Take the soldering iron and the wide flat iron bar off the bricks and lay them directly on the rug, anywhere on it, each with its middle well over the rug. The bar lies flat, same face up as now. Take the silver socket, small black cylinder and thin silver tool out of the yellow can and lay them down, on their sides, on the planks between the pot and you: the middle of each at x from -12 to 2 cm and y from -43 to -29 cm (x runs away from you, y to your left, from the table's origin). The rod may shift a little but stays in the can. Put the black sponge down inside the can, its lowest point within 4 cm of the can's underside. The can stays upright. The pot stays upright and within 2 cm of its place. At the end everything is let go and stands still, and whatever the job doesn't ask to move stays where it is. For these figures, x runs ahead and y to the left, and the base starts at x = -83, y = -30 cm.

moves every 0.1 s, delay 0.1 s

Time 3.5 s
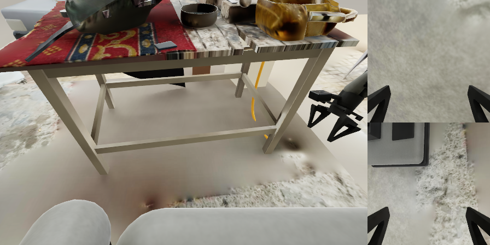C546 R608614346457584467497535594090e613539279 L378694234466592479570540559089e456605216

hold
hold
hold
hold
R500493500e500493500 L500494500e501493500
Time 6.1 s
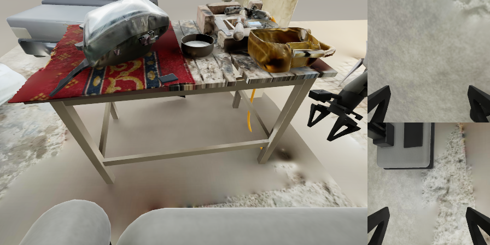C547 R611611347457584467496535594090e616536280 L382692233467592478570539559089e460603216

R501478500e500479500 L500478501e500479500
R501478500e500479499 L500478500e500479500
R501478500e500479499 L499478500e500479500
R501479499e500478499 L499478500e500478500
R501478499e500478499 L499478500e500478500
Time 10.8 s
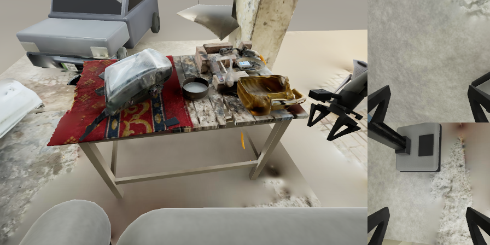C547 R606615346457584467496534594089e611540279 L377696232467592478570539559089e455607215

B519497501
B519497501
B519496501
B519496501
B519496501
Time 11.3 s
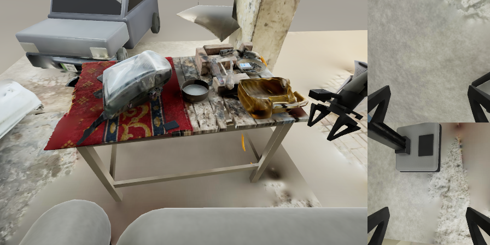C546 R608614344457584468497534594089e612539276 L378695231467592479571539559089e456606213

B519497501
B519497501
B519497501
B519497501
B519496501
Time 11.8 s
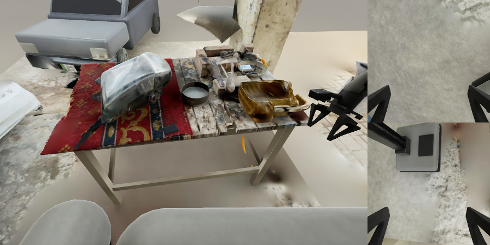C547 R606616344457584468497534594089e611541277 L376697231467592479570539559089e455608213

B519496501
B519496501
B519497501
B519497502
B519497502
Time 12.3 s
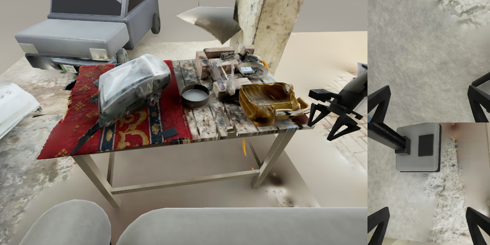C546 R609613346457584468497534594089e613538279 L379694233467592479571539559089e457605215

B520496501
B520496501
B520496501
B519497501
B519497501
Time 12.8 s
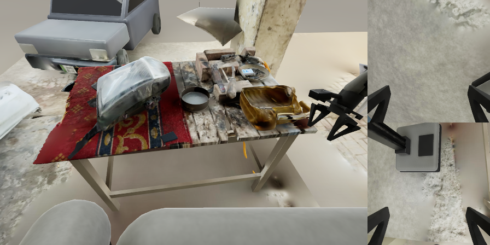C546 R608613348457584467496534594089e613538280 L379694232467592478570539560089e457605215

B519497501
B519497501
B519496501
B519496502
B519496502
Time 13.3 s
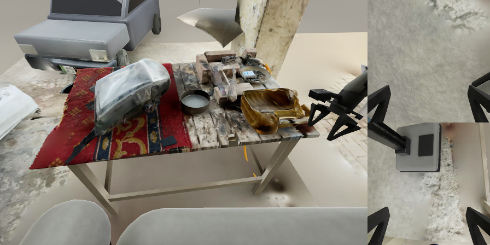C546 R610613347457584468497534594089e614538279 L379693235467592479571539559089e457605217

B519497501
B519497501
B519497501
B519496501
B519496501
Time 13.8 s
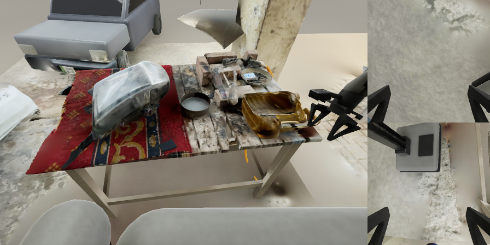C545 R613612348457584468497534594089e617536280 L382692237467592479571539558089e460603218

B519496501
B519497501
B519497501
B519497501
B520497501
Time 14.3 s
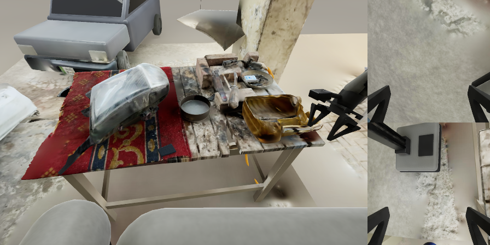C547 R608618346457584467496534594089e612543278 L378698231467592478570539559089e457610214

B520496501
B520496502
B519496501
B519496501
B519497501
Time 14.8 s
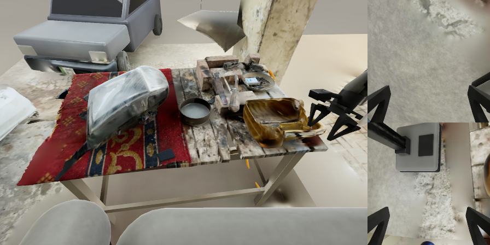C547 R610615346457584468497534594089e614540278 L379695233467592479571539559089e457607215

B519497501
B519497501
B519497502
B519496502
B519496501
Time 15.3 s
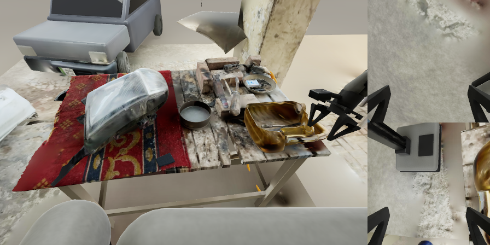C546 R614614348457584467496534594089e618539281 L384695234467592478570539559089e463606217

B519496501
B519497501
B519497501
B519497501
B519496501
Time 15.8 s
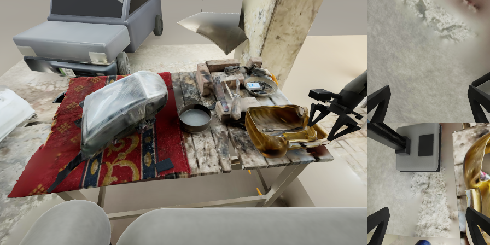C546 R608612349457584468497534594089e612537281 L378693236467592479571539559089e456604218

B519496501
B519496501
B519497501
B519497501
B520497502
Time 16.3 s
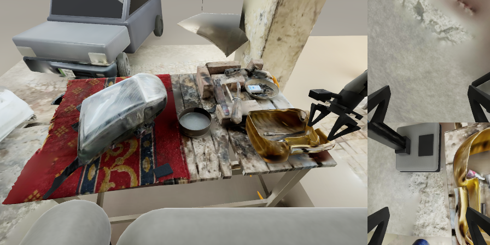C546 R610611351458584467495534594089e615535283 L382691233467592478569539560089e460602217

B520497502
B520496501
B519496501
B519496501
B519496501
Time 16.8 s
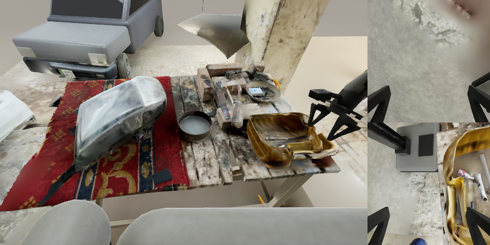C547 R613612341457584468498534594089e616536273 L381692231466592479571539558089e459603213

B519497501
B519497501
B519497501
B519497501
B519496501
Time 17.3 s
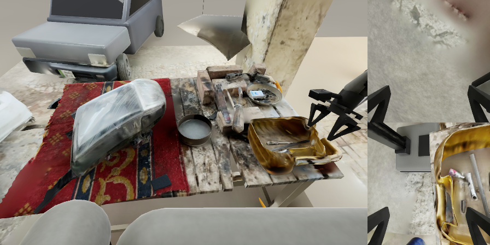C546 R607613346457584468498534594089e611537279 L376693235467592479571539558089e454604217

B519496501
B519496502
B519497502
B519497501
B519497501
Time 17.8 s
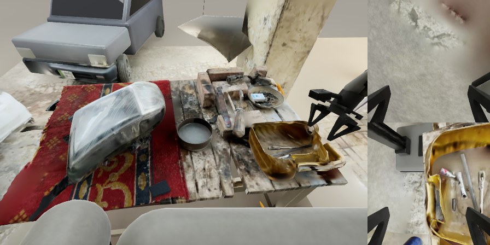C547 R609613349457584468497534594089e614537281 L379693236467592479571539559089e458604218

B519496501
B519496501
B519496501
B519497501
B519497501
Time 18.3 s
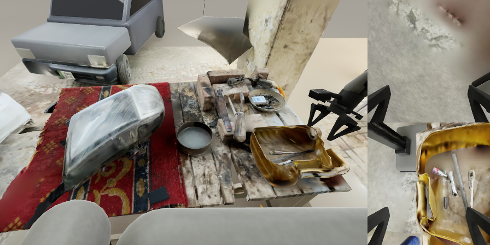C546 R610612347457584468497534594089e615537279 L380693233467592479570539559089e459604216

B519497501
B520496501
B520496501
B520496501
B519497501
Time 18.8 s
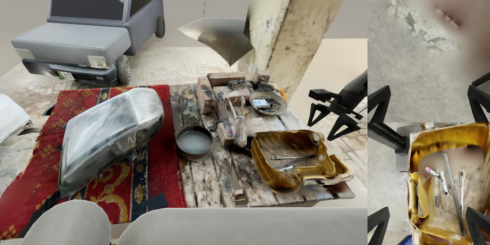C546 R611611348457584468497534594089e615536280 L381692234467592479570539559089e459603216

B519497502
B519497501
B519496501
B519496501
B519496501
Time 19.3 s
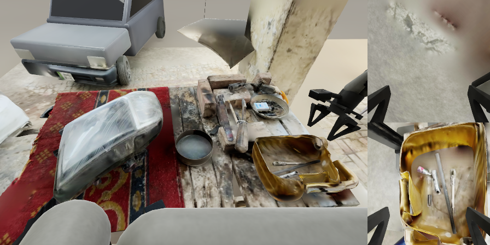C547 R608613346457584468497534594089e612537278 L377693234467592479571539559089e455604216

B519497501
B519497501
B519497502
B519496502
B514497501
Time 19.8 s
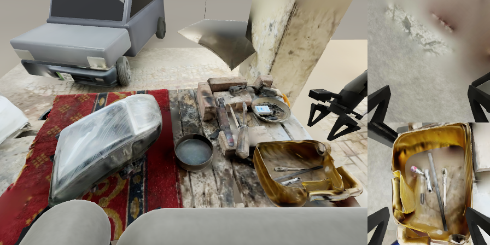C547 R616616342456584469499534594089e619541274 L383696234466592479572539557089e461608214

B509498500
B505498500
hold
hold
hold
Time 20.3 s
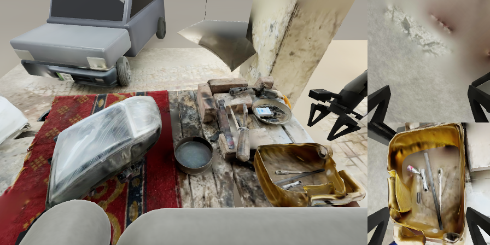C546 R609611347457584468497534594089e613536279 L379692234467592479571539559089e457603216

hold
R503509494499497494460
R506520488499495487460
R508535480498492479466
R511544476497490473486
R510550474498492478500
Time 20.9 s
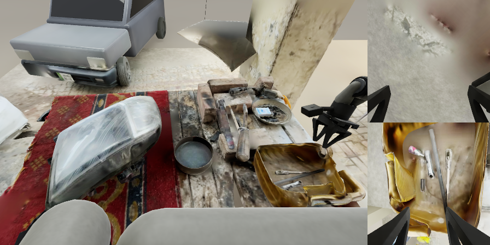C546 R612620341475589462497538592042e613535278 L379692234467592479571539559089e457603216

R506552476500494486500
R504549478500496492500
R500547477499497495500e495516504
R498534487e495511504
R499522493
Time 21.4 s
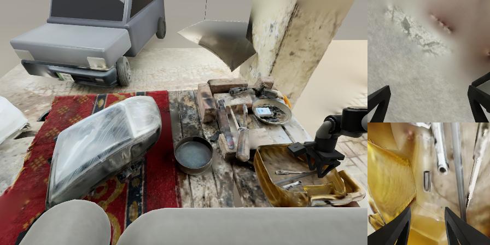C546 R615647327503590457498543590039e612542277 L378692234467592479571539559089e457603216

R500507502
R500502503
R500500503
R499500503
R499500503
R499500503
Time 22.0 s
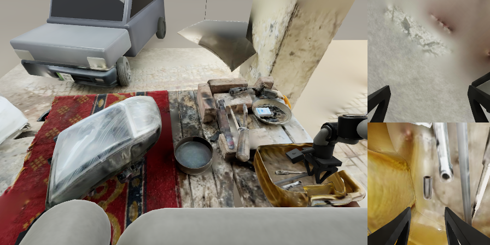C546 R615650325504591458498542591039e612544278 L378692234467592479571539559089e457603216

R500500502
R500500502
hold
hold
hold
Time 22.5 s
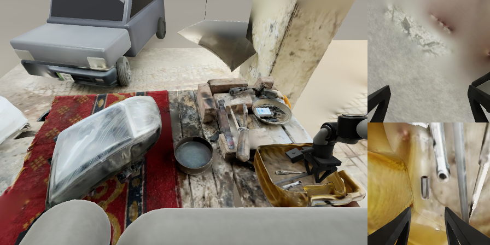C546 R615650326504591459498541591039e612544278 L379692234467592479571539559089e457603216

R500502499
R499505498500500499500
R499506497
R499506497
R500506496
R500506496
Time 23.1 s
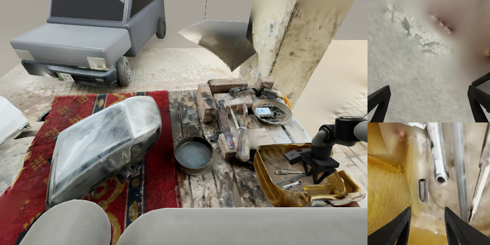C546 R615653326504591459498541591039e611545278 L379692234467592479571539559089e457603216

R499506496
R499507496
R500506496
R500506496
R500506496
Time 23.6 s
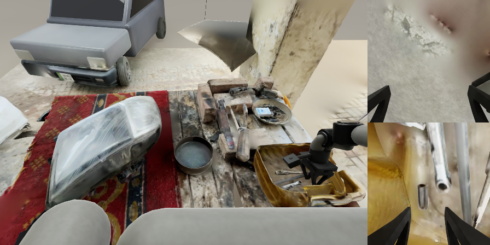C546 R615656324504591459498541591039e611547278 L379692234467592479571539559089e457603216

R500506497
R500506496
R500506497
R500504498
R500503498
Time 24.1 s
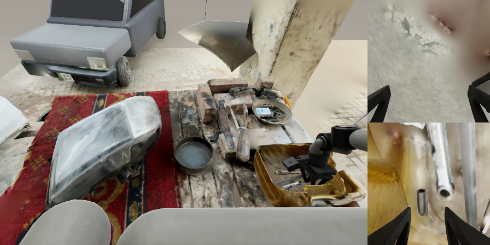C546 R615659323505591459498541591039e611549278 L378692234467592479571539559089e457603216

R500503498
R500504498
R499504498
R499504498
R499504499
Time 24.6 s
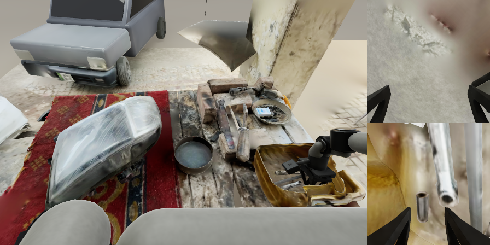C546 R615661322505591459499541591039e611550278 L379692234467592479571539559089e457603216

R500500500
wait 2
R500498499
R499498498
R500498498
R500500499500500500462
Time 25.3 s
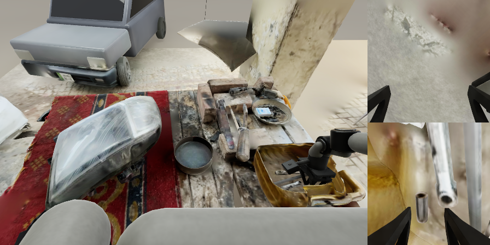C546 R615661322504591459498541591039e611550278 L378692234467592479571539559089e457603216

R501503499500500500462
R500503499500500500477
R499503500
R499501497
R500499498
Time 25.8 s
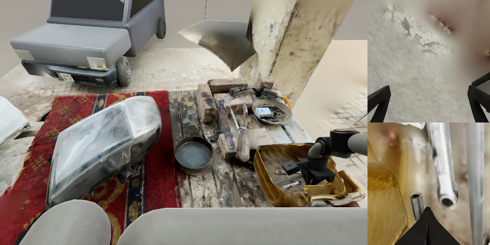C546 R615662322504591459498541591000e611550278 L379692234467592479571539559089e457603216

hold
hold
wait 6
R499487506502502500500
R499474512504504500500
R499470516508512498500
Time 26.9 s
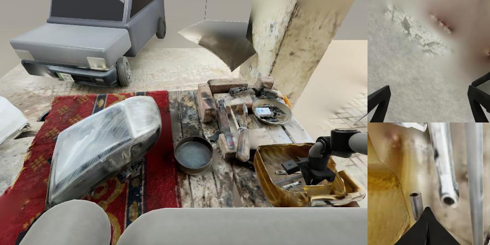C546 R614659322503592460500540592000e611548277 L379692234467592479571539559089e457603216

R500473514511521497500
R498481506511526497500
R498486502510528496500
R498490501510529496500
R496492501511529496500
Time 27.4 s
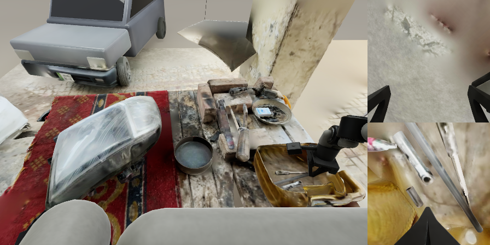C546 R613649328496598479541521589000e615540273 L379692234467592479571539559089e457603216

R498495499506529494540
R500498497500528493540
R498502497497528493540
R495505496495529493527
R496508493494529493514
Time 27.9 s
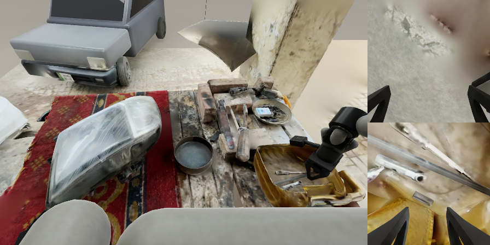C546 R613646327501599485583508556048e615542273 L379692234467592479571539559089e457603216

R496509492494528493505
R497509492495523494500
R497509492496519495500
R497507494497513497500
R497505496497509499500
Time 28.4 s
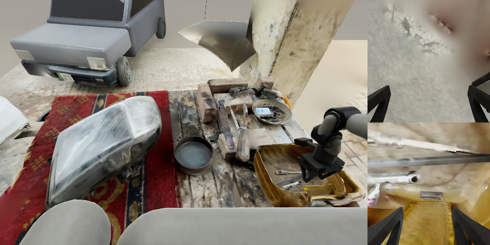C546 R612649324505597476599499516057e612554277 L379692234467592479571539559089e457603216

R498502499499505500500e496496507
R499500502e498493505
R499498504
R499497505
R499498504
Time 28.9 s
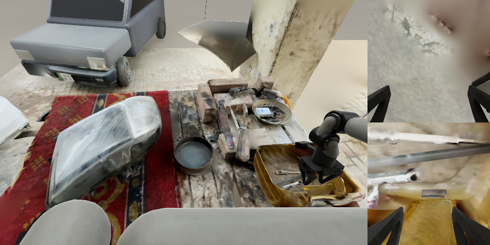C546 R612651322504596473599498510057e611555278 L379692234467592479571539559089e457603216

R499499504
R499499503
hold
hold
hold
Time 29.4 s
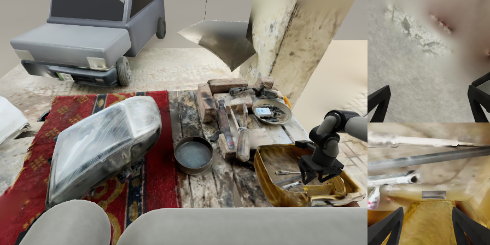C546 R612650323504597474599499510057e611555278 L379692234467592479571539559089e457603216

R501502499498500500500
R501504497496500500500
R499504496496500500500
R498505496496500500500e491495513
R501505496495500500500e489493515
R501502499496499500500
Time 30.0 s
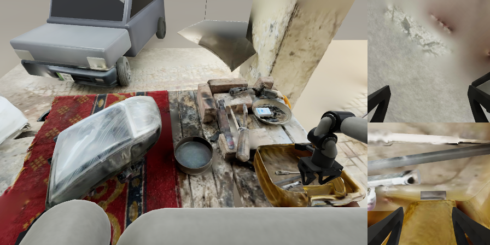C546 R613653321504595469600498509057e609555281 L379692234467592479571539559089e457603216

R498502500496499500500
R499505496495499500500
R499506495496500500500e490498511
R500500500500500500500
R500500500500500500500
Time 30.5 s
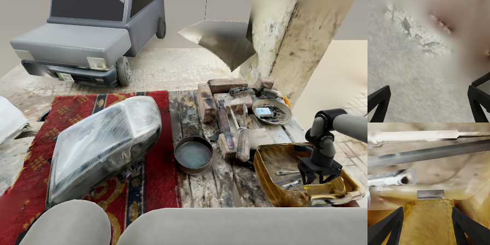C546 R614654321506593463599498510057e605554286 L379692234467592479571539559089e457603216

R500498502
hold
R499501498
R499501498
R499501497497500500460
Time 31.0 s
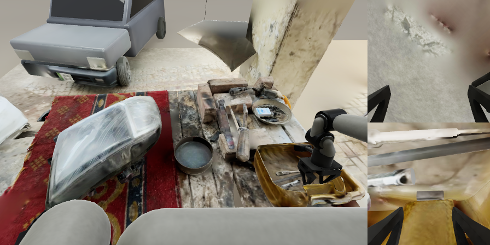C546 R614654322506593464599498510057e604554286 L379692234467592479571539559089e457603216

R500501495496499500460
R499502496496499500460
R499502495495499500479e488497512
R499501496495499500500e485496514
R500499500496499500500
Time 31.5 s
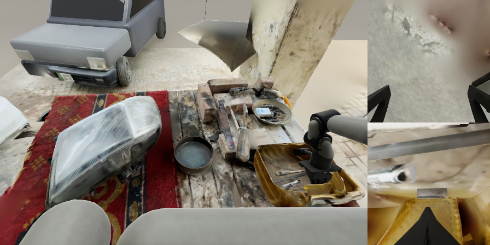C546 R614655318506590457599499511000e601554289 L379692234467592479571539559089e457603216

R500499501496499500500
R501501497495499499500
R500504495496499499500
R499505496e488499508
R500506496e488499508
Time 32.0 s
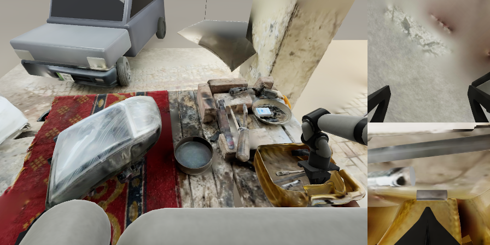C546 R614656318507588453599499512000e596555294 L379692234467592479571539559089e457603216

R500506500
R499503503
R500504500
R501506498
R500505499e490502505
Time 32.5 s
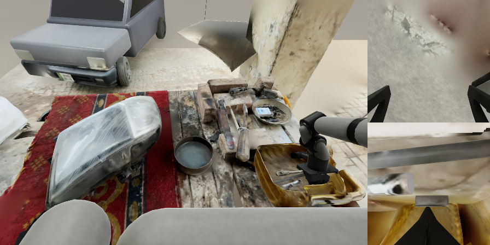C546 R615659318507588452599498512000e592555296 L379692234467592479571539559089e457603216

R499506498e488502506
R499507499
R500500500500500500500
R500500500
hold
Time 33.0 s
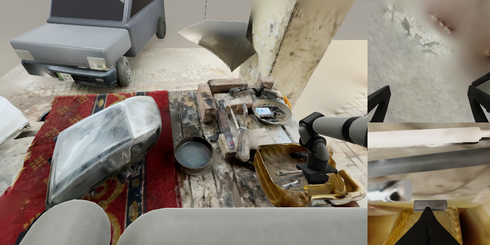C546 R615660318506588453599499511000e589556297 L379692234467592479571539559089e457603216

hold
hold
hold
R500499499500500500540
R500498499500500500540
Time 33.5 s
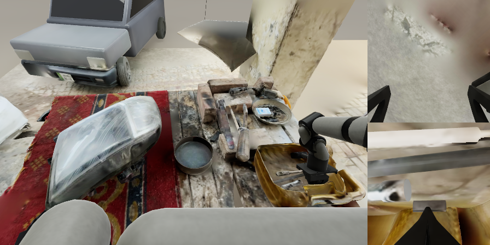C546 R615660318507588453599499511005e589556298 L379692234467592479571539559089e457603216

R501498499500500500540
R503498499500500499527
R503501499501500499513
R503503500502499499505
R503504499503499499500
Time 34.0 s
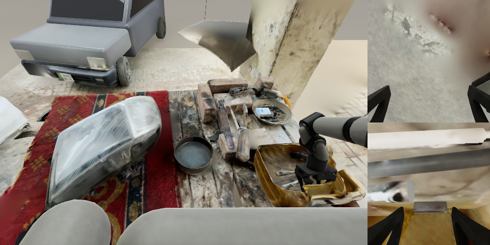C546 R614660318506588454599499511056e590555297 L379692234467592479571539559089e457603216

R503505499503500499500
R504502498501500499460e500498500
R503500498500500499460
R502498500500500499460
R501498502500500500464
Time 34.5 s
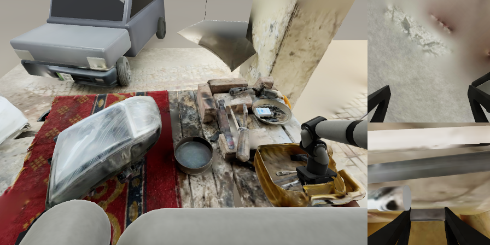C546 R615663317506589456599499511038e591556296 L379692234467592479571539559089e457603216

R501498501500500500464
R500498501501500500464
R501498501
R503498500
R503499499
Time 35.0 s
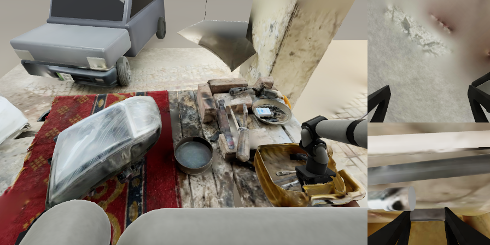C546 R614663318505590456599500510038e591555296 L379692234467592479571539559089e457603216

R501499500
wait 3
R495496501501499499490
R489492502503499499490
R484490502504499499490
R487490502504499498490
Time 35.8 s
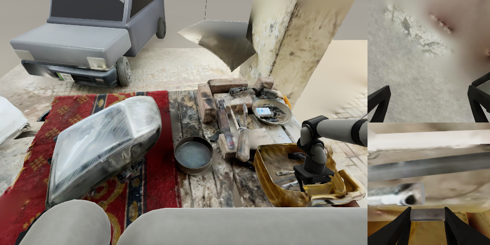C546 R611661318507591459599498512038e594553294 L379692234467592479571539559089e457603216

R489491502504499499490
R487491502505499499490
R481487503506499498490
R476484504507499498490
R475479506508496499490e500468500
